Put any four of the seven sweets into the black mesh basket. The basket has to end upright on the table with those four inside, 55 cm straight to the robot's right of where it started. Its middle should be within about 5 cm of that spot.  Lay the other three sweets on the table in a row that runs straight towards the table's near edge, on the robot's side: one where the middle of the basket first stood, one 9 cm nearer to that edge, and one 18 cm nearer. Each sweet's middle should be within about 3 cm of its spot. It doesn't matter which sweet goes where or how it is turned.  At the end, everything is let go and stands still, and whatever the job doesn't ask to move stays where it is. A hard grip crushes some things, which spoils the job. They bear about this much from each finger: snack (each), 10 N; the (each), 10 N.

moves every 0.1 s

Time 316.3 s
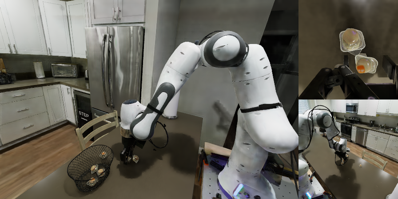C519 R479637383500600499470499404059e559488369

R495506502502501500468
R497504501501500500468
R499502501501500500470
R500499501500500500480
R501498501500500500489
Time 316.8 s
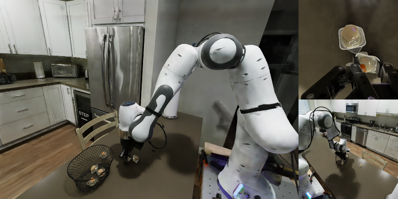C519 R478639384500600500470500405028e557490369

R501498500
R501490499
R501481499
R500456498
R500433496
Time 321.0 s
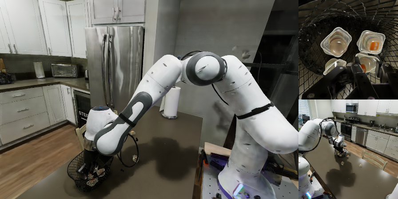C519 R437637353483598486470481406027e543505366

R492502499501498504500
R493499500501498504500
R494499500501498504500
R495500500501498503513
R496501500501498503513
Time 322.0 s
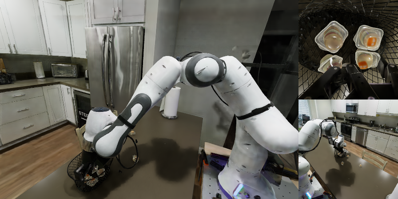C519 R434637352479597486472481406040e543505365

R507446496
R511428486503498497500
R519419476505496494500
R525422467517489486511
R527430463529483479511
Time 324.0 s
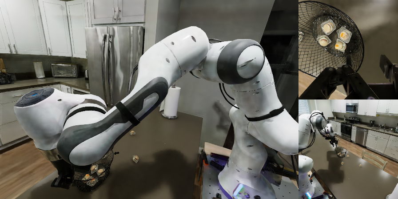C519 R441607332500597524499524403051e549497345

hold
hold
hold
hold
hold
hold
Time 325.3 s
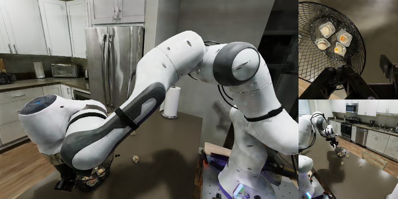C519 R442613334501597524500524403051e547499345

R498530506
R497518504500500501460
R497509502500500502460
R496502501500501502460
R495500501500501502461
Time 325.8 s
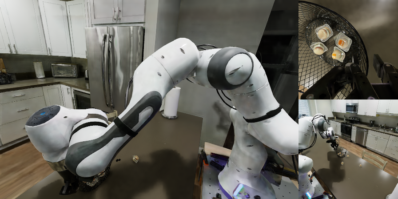C519 R442619335502597524500524403026e545502346

R496500501500500502471
R496500501500500502480
R496500501500500502489
R498500500500500502495
R498501499500500501495
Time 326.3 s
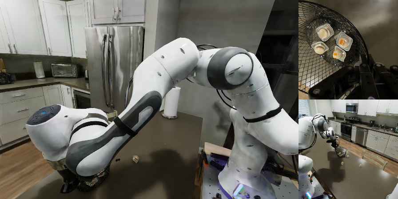C519 R441619335501597524499524403006e545502346

R499501499500500501495
R500496498
R501490498
R502476500
R503462502
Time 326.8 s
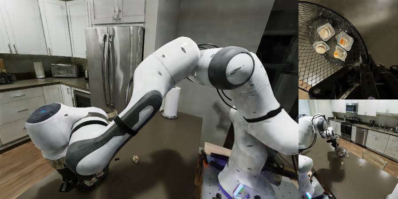C519 R440617335499597524499524403005e546500346

R509454510
R517451519
R530458537500500496496
R540466551499499495496
R550478566499499495496
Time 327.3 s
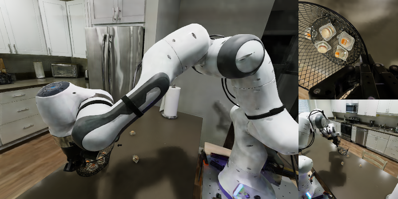C519 R440604343497597525497525403005e551494348

R556486574498498495496
R557491576498498497496
R558493575498498497496
R558493573498498498496
R557492571498497498496
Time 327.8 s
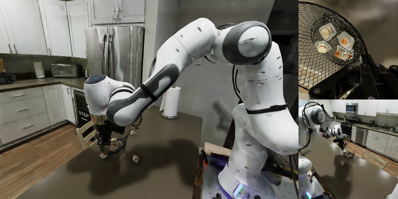C519 R457603377500597526496526403005e563484358

R555492571497497499496
R554492571497497499496
R553492571498497499496
R551492570498497499496
R550493569498497499496
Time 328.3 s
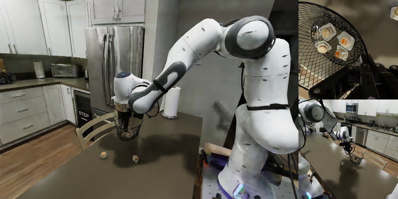C519 R473603407500597526497526403005e572478365

R548493569498497499496
R547494569498497499496
R546494569497497499496
R545494569497497500496
R544494570498497500496
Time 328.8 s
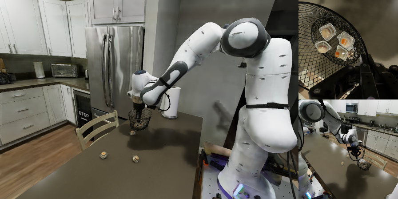C519 R490602437501597525497525403005e577477371

R540498565498497500496
R536501559498497500496
R525509544498497500496
R516517532498497500496
R506521517498497499496
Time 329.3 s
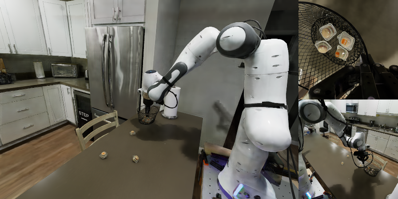C519 R502604457500597525497525403005e579478377

R500522507498497499496
R496514502498497499496
R495507502498498500496
R495501502
R495498502
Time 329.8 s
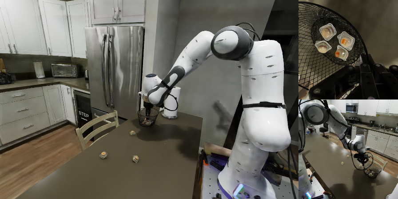C519 R503609458501597525497525403005e576480379

R496497503
R496497502
R497498502
R498499502
hold
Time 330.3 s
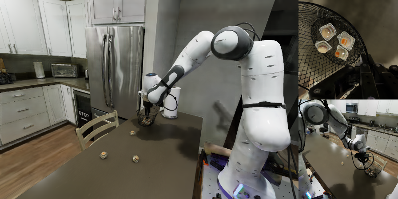C519 R501608458499597524499524403005e576480379

hold
R502501499
R501500498
hold
hold
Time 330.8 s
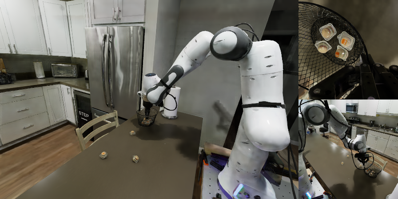C519 R501609458500597523499523403005e576480379

hold
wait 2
R501505500
R501511500
R501521500
R501529500
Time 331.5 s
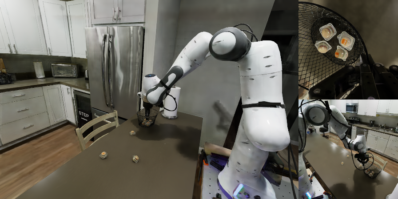C519 R502611458502597523499523403005e575481380

R499528501
R497524502
R497517503
R498514503
R499514502
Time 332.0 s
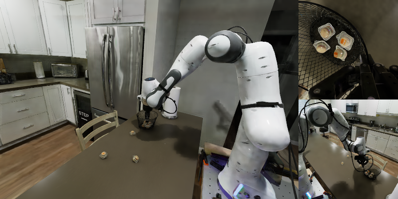C519 R502616458501597522500522403005e572483382

R499514502
R499513502
R499513501
R499513501501501501530
R499513501501501501530
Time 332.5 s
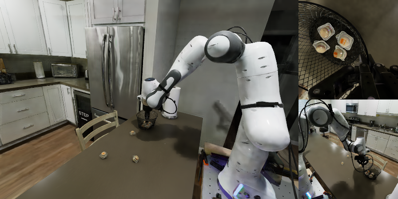C519 R502617458501597522500522403011e572483382

R500513501501501501529
R500506502502501501519
R500491501502500501511
R500477500
R494459495500497500500
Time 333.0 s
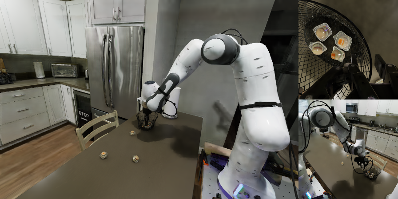C519 R501620458500597523499523403035e570485383

R489444490499495500500
R479446483495487498524
R471454478492479498524
R460482474487467496522
R453508475484458494513
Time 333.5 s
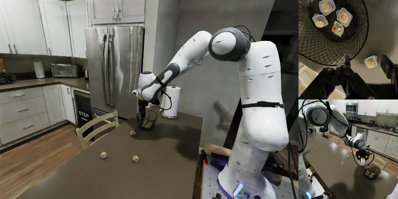C519 R490607453496598518519518404057e573483381

R454534479483455493505
R454552484483455492500
R464551490487467494500
R473542495491479496500
R483522497494488498500
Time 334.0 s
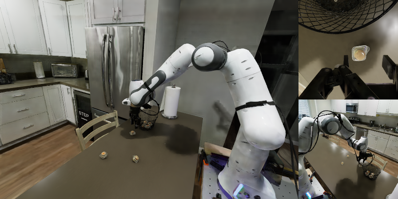C519 R478624448499600503557503418059e563494390

R490504497496493498500
R494492497497495499500
R496487496497496499500
R498488495497496499500
R499490494497496499500
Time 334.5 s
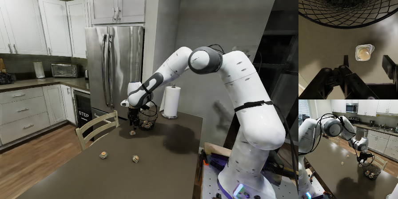C519 R476626449500600502559502420059e561497392

R500491494497497499500
R501493495
R502495497
R502497498
R502499499
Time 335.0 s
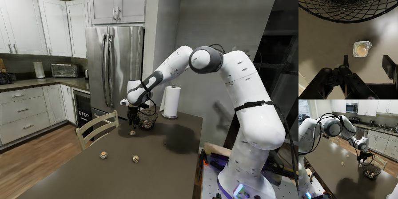C519 R476624447500600500561499421059e561497392

hold
hold
hold
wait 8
R500505500
R500510500
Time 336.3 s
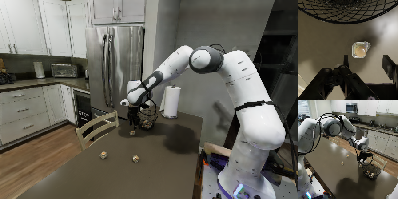C519 R477624447501600499561499421059e561497392

R499524500501502501500
R498536501
R496540503
R495540504
R494533506
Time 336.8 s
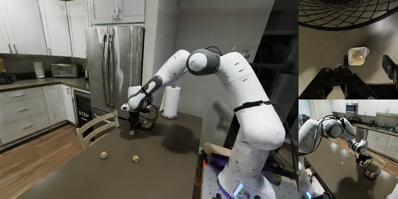C519 R478633445501600498561498421059e559499393

R493526507
R492517508
R492511509502502501500
R492508509502502501500
R492507509502502501500
R491507509502502501500
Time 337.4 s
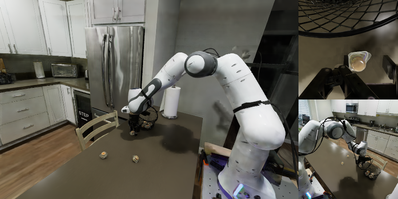C519 R479637445501600498561498421059e558501394

R491507509
R492507508502502501468
R494507506501501500468
R496505504501501500471
R498502502501500499480
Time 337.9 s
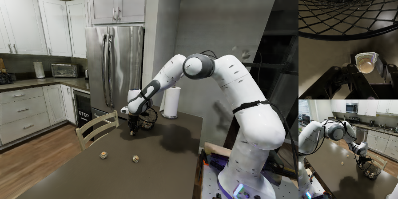C519 R476639447500600499560499420038e557504395

R499499501501500499489
R501498500
R502492496
R502485494
R504474477
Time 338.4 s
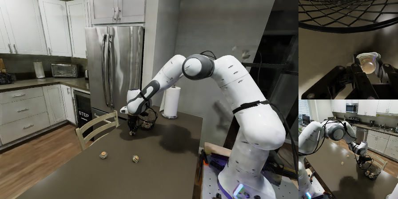C519 R475638447499600500559500420028e557503394

R506463461500501499500
R511460434499505499500
R516461413499508498500
R521467399499511498500
R524474395499512499500
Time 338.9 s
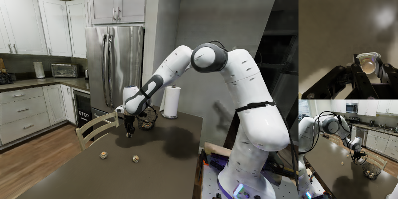C519 R472629428500600500554500416028e559495385

R525480396499514500500
R526485399500515500500
R526489401500516500500
R525492402500517500500
R524495403500517500500
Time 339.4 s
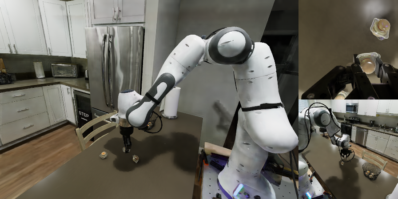C519 R475626390501600500537500407028e563485370

R523496405500516501500
R522499407500515501500
R521501409500514501500
R520503417500511500500
R519504425501509500500
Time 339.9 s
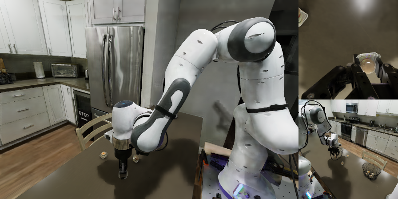C519 R479628350500600499518499402028e564483357

R517503446501506500500
R514503464501503500500
R512502484
R511502496
R510502502
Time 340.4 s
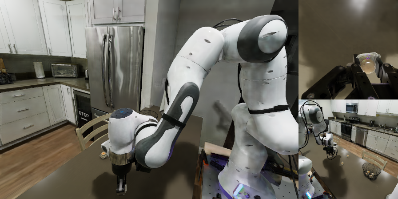C519 R481628337500600500514500401028e564483352

R510502502
R510501502
R510501502
R509501502
R506499502
R504497502
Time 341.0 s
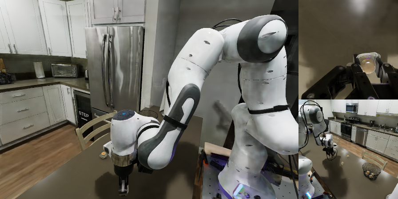C519 R483630338501600500514500401028e564482352

R502495501
R501495500
R501496499
R501498499
hold
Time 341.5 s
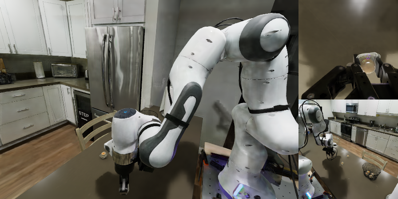C519 R483629338500600500514500401028e565482352

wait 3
R499509501
R499517500
R499525500
R498531500
R496530500
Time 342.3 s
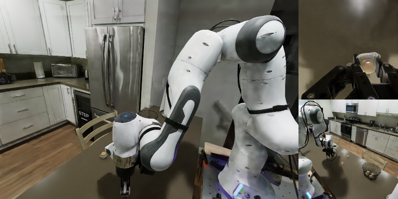C519 R485633338501600500515500401028e563483353

R495526501
R493518502
R492511502
R491507501
R491505501
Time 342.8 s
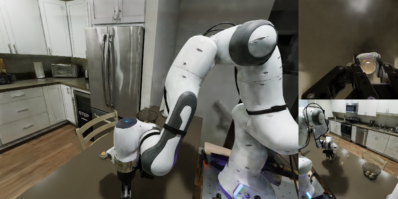C519 R485637338501600500515500401028e560485353

R491505501
R491505501
R492505501500501501522
R494505500500501501522
R496504499500500500520
R498503498500500500511
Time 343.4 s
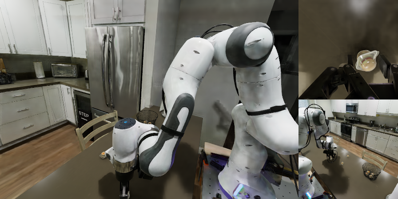C519 R483639338500600500514500401049e559486353

R499492498
R500483499
R502460504500495500500
R505438509500489499500
R511429522500477498510
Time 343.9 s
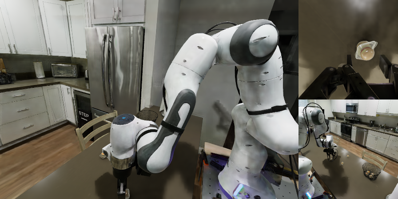C519 R480632339499600501519501402050e562484353

R516428533500468498510
R522449552499456498509
R529472564499449497500
R529489550499460497500
R529505552499457497500
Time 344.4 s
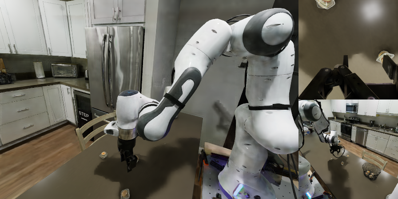C519 R482617358498600502563503422060e573477358

R524506533498466497500
R523511541498459498500
R517509531498467499500
R517512543498464500500
R517514553498462500500
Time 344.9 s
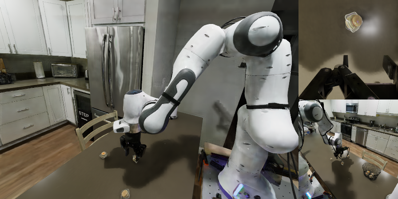C519 R486621374501600502590500456060e573478363

R516512549498470500500
R514508541498480500500
R509504522498488501500
R505500508499492501500
R502498500499495501500
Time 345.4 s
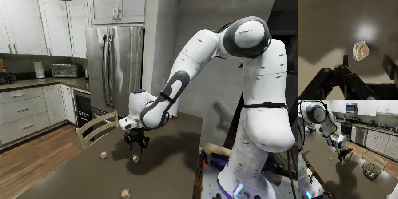C519 R490624387501600501596499473060e573479368

R502498497499496501500
R502498498499496501500
R503498499499496501500
R503498500
R504498500
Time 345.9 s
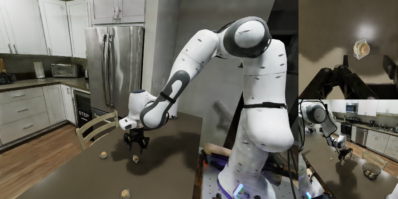C519 R489624386500600500597500477060e573479368

R504499500
R504499499
R503498498
R502498498
R501497498
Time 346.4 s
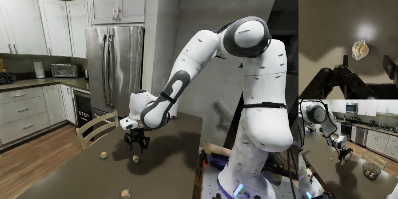C519 R490624386500600500597500477060e573479369

R501497499
R501498500
hold
hold
hold
